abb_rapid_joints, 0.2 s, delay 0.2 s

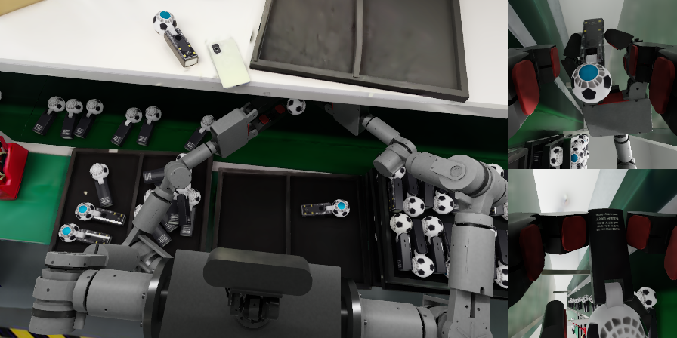R joints 9 84 -58 -65 -61 31 -88, 798 -97 277, 71 67 -22, -7 -24 -97, 13. L joints -100 -102 118 -94 -45 25 -43, 689 -37 261, 68 -73 4, -6 0 100, 106. Camera -15 10 1226, 41 3 -91, 11 -99 2
T_ROB_R: MoveAbsJ [9.1,83.5,-57.7,-64.5,-61.1,30.6,-87.6], vmax, fine, tool0;
T_ROB_R: g_MoveTo 12.9;
T_ROB_L: MoveAbsJ [-100.5,-101.7,118.0,-94.3,-44.8,25.4,-43.3], vmax, fine, tool0;
T_ROB_L: g_MoveTo 106.0;

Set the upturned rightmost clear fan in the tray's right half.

T_ROB_R: g_MoveTo 3.8;
T_ROB_L: MoveAbsJ [-107.4,-105.6,111.9,-81.1,-61.9,27.2,-24.3], vmax, fine, tool0;
T_ROB_L: g_MoveTo 105.4;
